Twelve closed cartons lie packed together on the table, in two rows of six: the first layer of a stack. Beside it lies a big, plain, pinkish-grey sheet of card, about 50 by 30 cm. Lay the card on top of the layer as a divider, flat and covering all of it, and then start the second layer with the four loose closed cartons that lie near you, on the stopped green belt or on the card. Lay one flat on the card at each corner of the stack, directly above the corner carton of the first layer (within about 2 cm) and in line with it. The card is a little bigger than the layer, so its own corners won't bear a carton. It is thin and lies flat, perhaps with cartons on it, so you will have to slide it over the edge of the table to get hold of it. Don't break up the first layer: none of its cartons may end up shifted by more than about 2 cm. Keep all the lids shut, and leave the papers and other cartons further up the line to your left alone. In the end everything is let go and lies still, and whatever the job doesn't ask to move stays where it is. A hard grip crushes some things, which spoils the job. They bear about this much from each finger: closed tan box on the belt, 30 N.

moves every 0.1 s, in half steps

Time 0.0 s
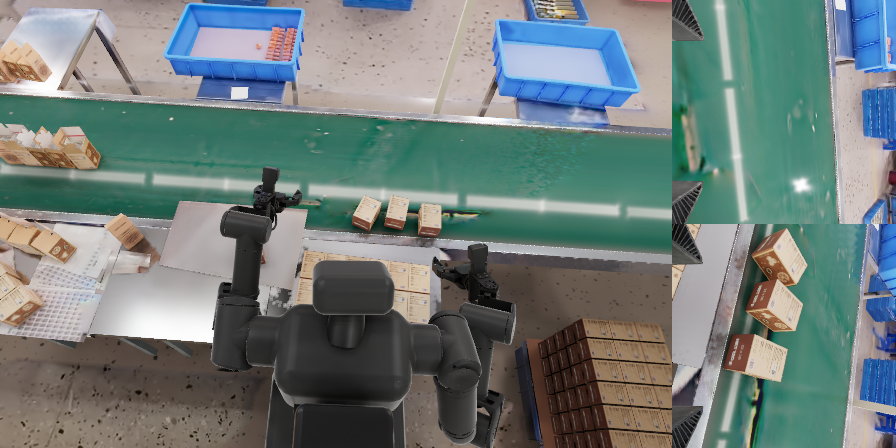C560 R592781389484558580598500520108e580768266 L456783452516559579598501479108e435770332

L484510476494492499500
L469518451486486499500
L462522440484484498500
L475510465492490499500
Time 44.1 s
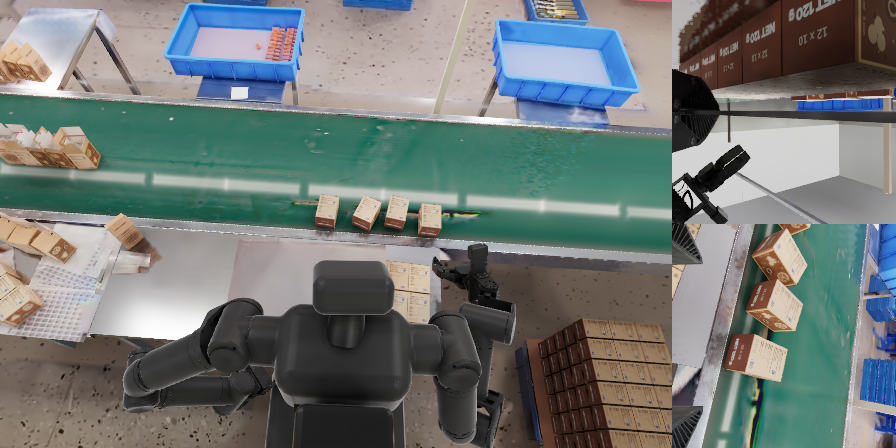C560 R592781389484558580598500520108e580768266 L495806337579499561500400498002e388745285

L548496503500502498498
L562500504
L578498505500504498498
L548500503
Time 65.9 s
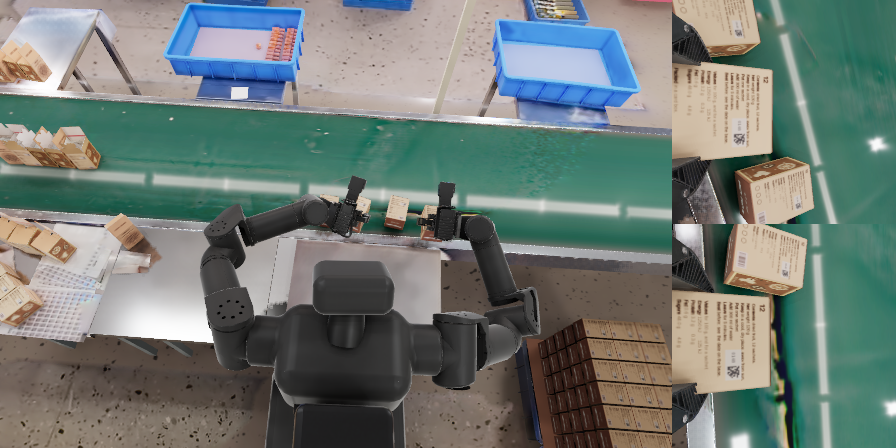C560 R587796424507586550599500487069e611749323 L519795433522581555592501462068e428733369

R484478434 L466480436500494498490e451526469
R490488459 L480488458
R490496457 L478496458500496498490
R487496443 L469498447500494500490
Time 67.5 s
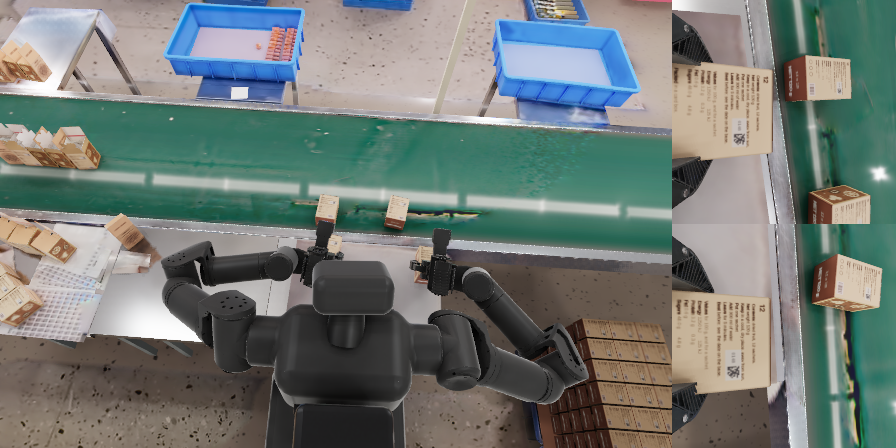C560 R577793381507586551599500486068e625738288 L494793393514581558597500477068e400741347

R483508426 L463508430500494500490
R487508449 L476508454
R489508451 L477508452498498500490
R488506441 L467504447500494500490e471492469
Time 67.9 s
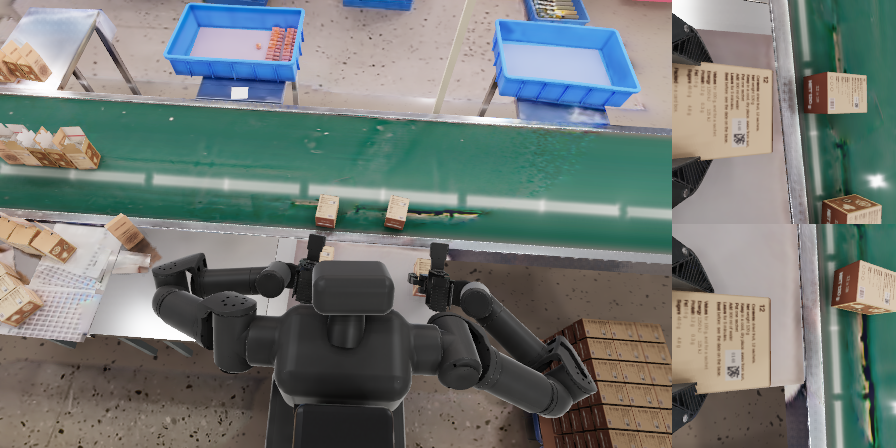C560 R574794371507586551599499487068e625735280 L487794383512580559598500481068e395741340

R481508426e488490439 L463510430498494500490
R487508449e495488463 L477508452
R488510455496502502490 L477510452496496500490
R490508457 L473506451500494500490
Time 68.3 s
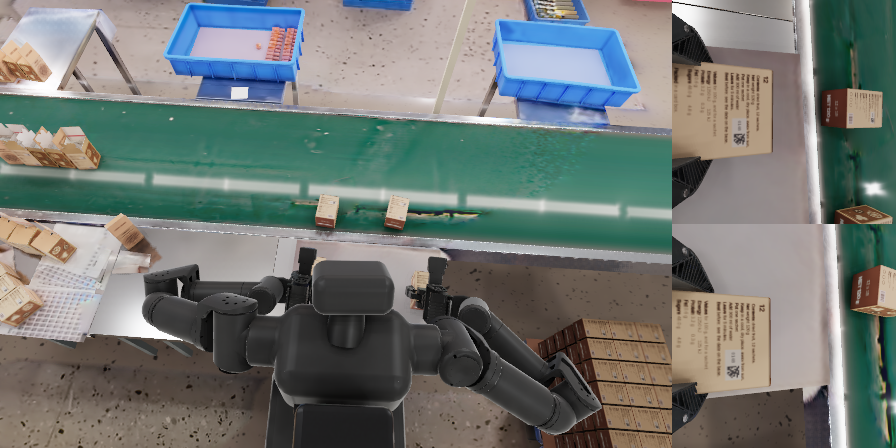C560 R571795361507586550599499486068e623734270 L481795373510580559599500484068e390739334

R488508459 L475510449
R493514469 L483516464498498500490
R494518475 L486518475
R496524482 L492526481
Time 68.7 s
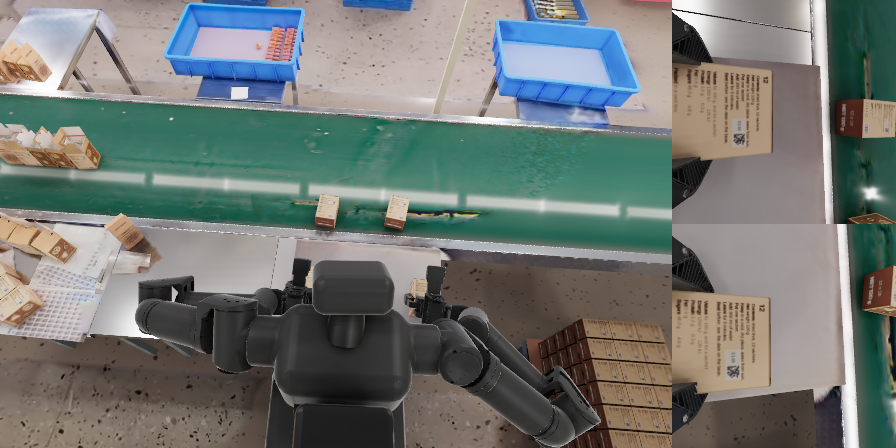C560 R570797356507586550599500486068e620734264 L478798367509580559599500486068e387739328

R493526485 L495526487
R497526490 L497526494
R499522492 L497520494
R499518492 L496516496
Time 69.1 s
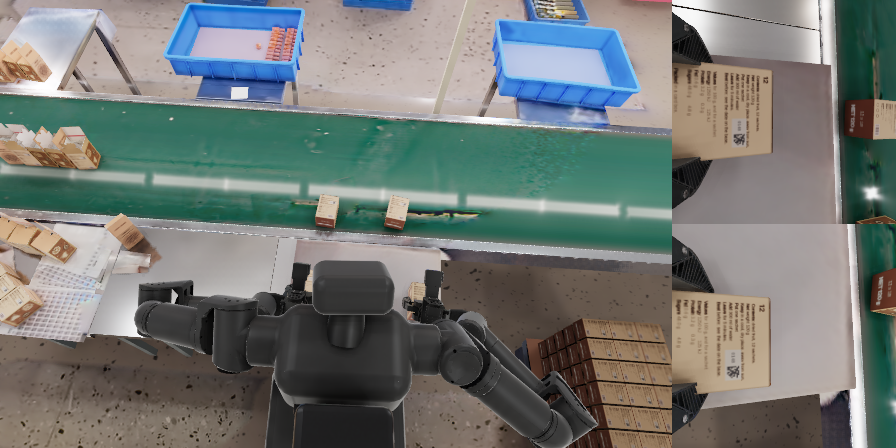C560 R570801354507586550599500486069e619735262 L477802366509580559599500486069e387740327

R499516494 L498516498
R499518494 L498516498
R500518496 L500516498
R500514498 L502512498
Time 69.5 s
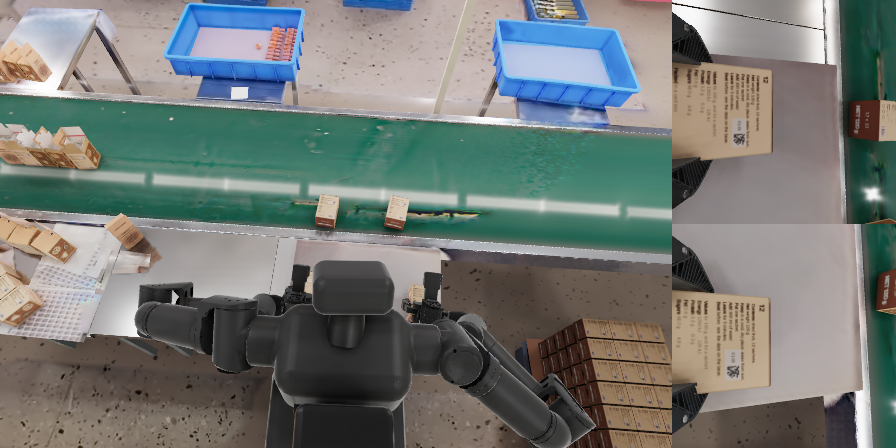C560 R570804354507587549599500486069e618735261 L477804366508580559599500486069e387740326

R500508498 L502508498
L502504498
hold
hold
hold
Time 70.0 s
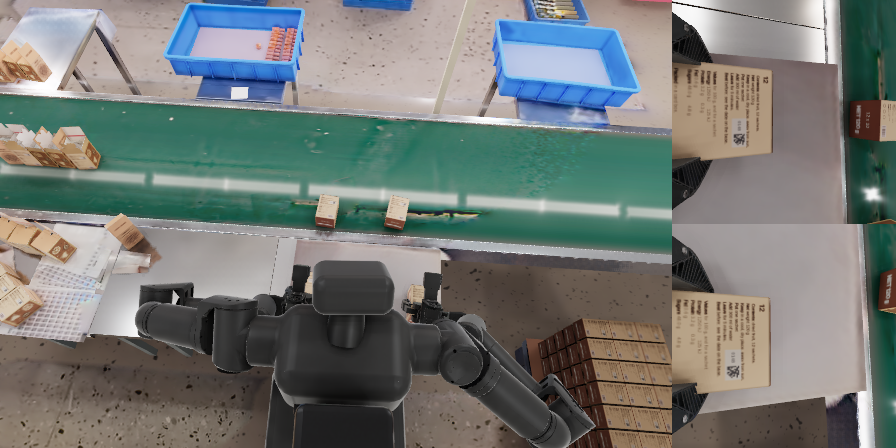C560 R570804354507587549599500486069e618736261 L477805366508580559599500486069e387740326

R500502500500500500527 L500502498498500500526
R500500500500500500526 L500502498498500500526
R500500500500500500522 L500500500500500500521
R500500498500500500509 L500500502500500500509
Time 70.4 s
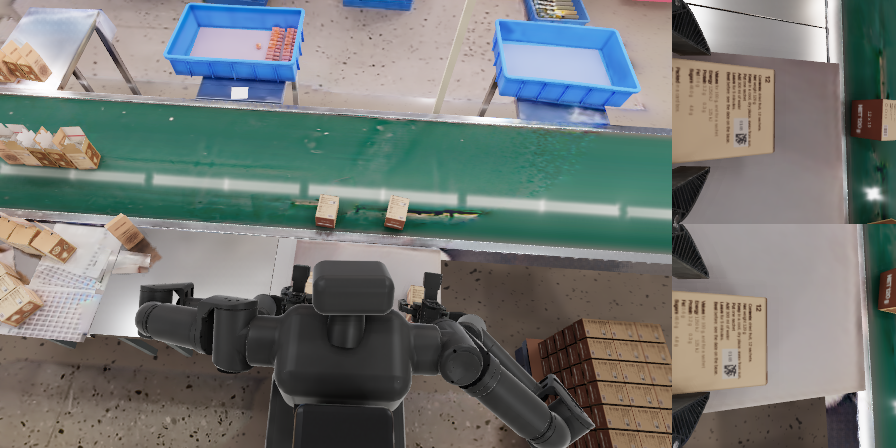C560 R570804354507587549599500486093e618736261 L477805366509581558599500486093e387740326

hold
hold
hold
hold
R500464502 L500464502
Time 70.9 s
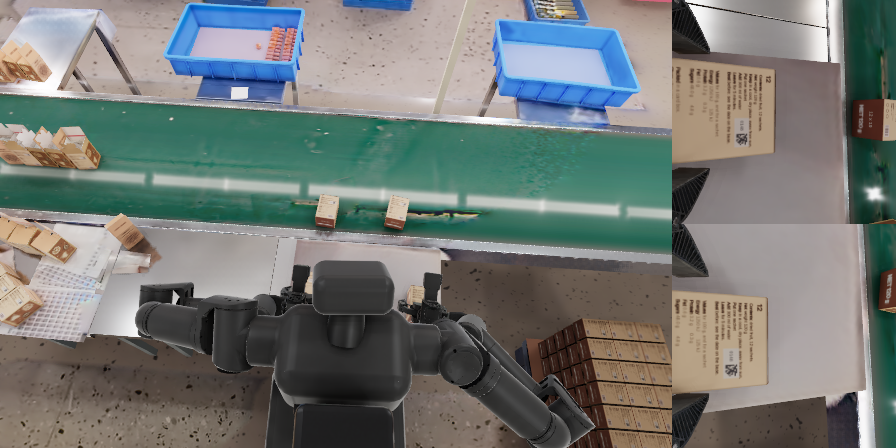C560 R570803353507587549599500486094e618735261 L477804365508581558599500486094e387740327

R499428506 L500430504
R500428520 L504428517
R501448530 L506448523
R497462552 L507462537
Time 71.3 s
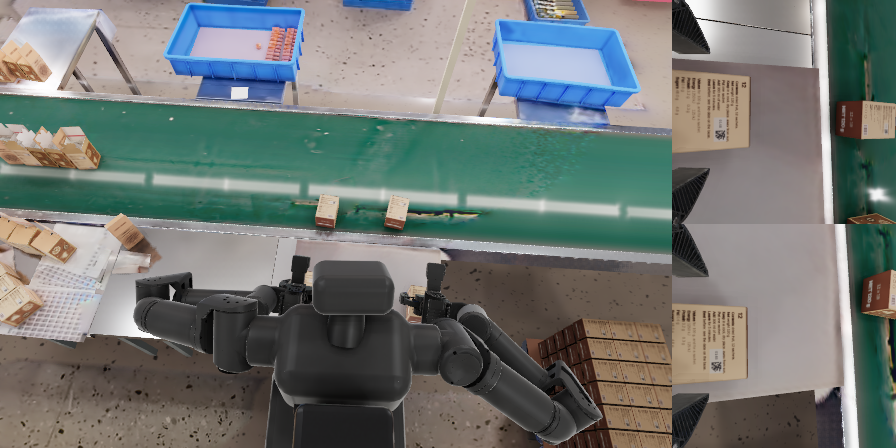C560 R569792356507587548599500486094e623733268 L478794368508582557599500486094e387737330

R493468570502502498500 L510468547
R497480556 L506478541502500500500
R494484558 L508484547
R494490566500502500500e515492590 L510486559498500502500
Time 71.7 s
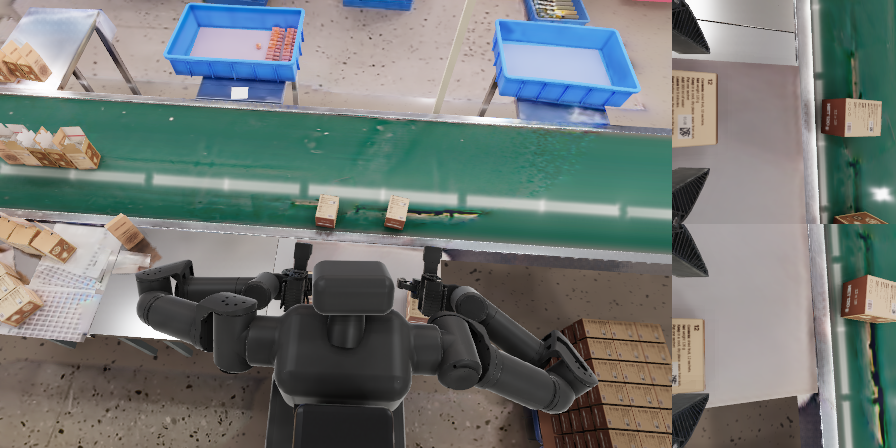C560 R567789367508587548599500485094e626735285 L479790376508582556599500485094e388735335

R496486582e507502597 L511482573
R499488556 L507484553
R495494556502502500514 L507492549500500500514
R492506564500504500514e484524559 L513500555498502500514
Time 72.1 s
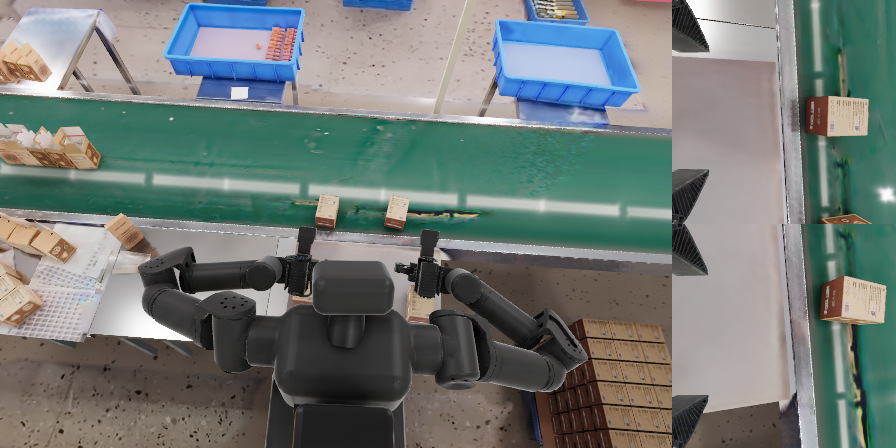C560 R567788379509587548599499483100e626737298 L481789387508583555599500485099e391734341

R490506579502504500512e481522569 L511496573500500500512
R495500554502502500506 L506498547500500500506
R493504552 L507504549
R494514562 L511512555498500500500e517486532
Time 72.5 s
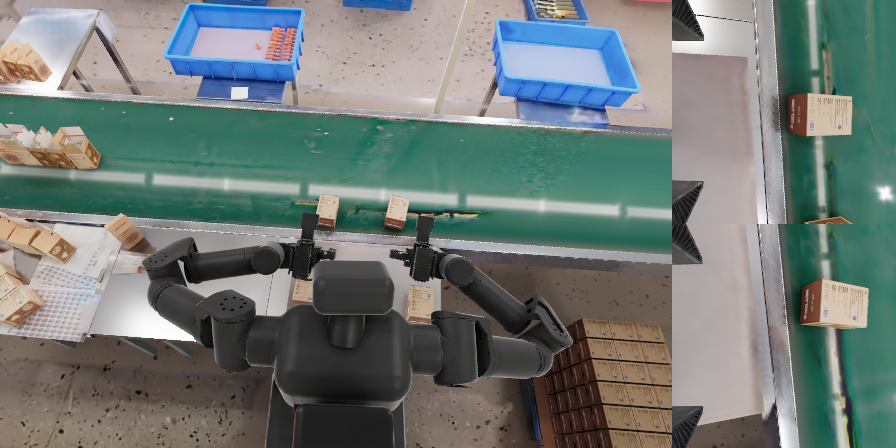C560 R565789391509587549598499482108e622741308 L484789397509583554599499485108e394733346

R491516573500504500500e478510560 L512514567e523484536
R495508550e492492545 L506506547
R495506552 L506510543498502502500
R496514564 L511516553
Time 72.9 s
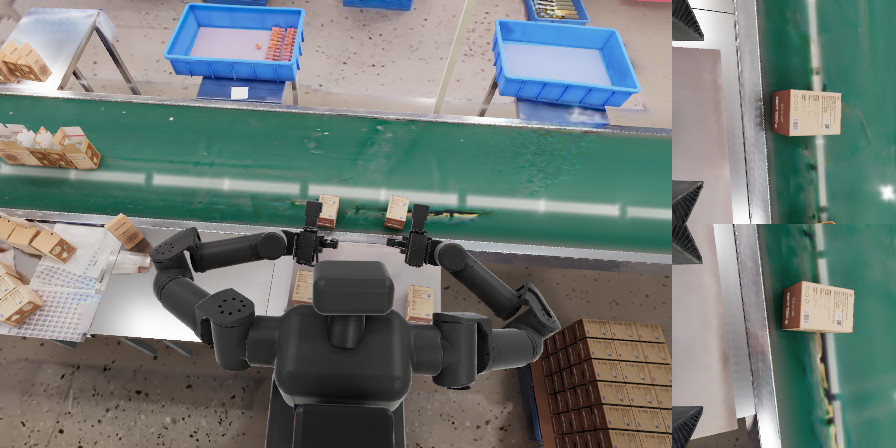C560 R564792402510587548598499481108e619742317 L485792408509584553599499484108e398731351

R493516576500504500500 L510516567
R495508550e486492539 L506510543
R493508548e490486539 L506510543498500502500
R498512562 L511514553
